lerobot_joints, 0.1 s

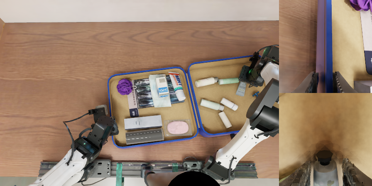R joints -28 125 87 -36 -1 -6, 413 -473 30, 25 -11 -96, -38 -92 1, 35. L joints -35 50 7 -7 -12 -44, 206 160 44, 64 -16 -75, 13 -94 31, 15. Camera 18 16 914, 34 2 -94, 1 -100 -2
{"right_j1.pos": -28.3, "right_j2.pos": 125.5, "right_j3.pos": 86.8, "right_j4.pos": -35.6, "right_j5.pos": -1.5, "right_j6.pos": -6.3, "right_grip.pos": 37, "left_j1.pos": -34.6, "left_j2.pos": 50.1, "left_j3.pos": 7.2, "left_j4.pos": -7.4, "left_j5.pos": -12.3, "left_j6.pos": -43.6, "left_grip.pos": 15}

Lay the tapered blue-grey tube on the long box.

{"right_j1.pos": -28.3, "right_j2.pos": 125.5, "right_j3.pos": 85.3, "right_j4.pos": -35.0, "right_j5.pos": -1.5, "right_j6.pos": -6.3, "right_grip.pos": 26, "left_j1.pos": -34.6, "left_j2.pos": 50.1, "left_j3.pos": 7.2, "left_j4.pos": -7.4, "left_j5.pos": -12.3, "left_j6.pos": -43.6, "left_grip.pos": 8}
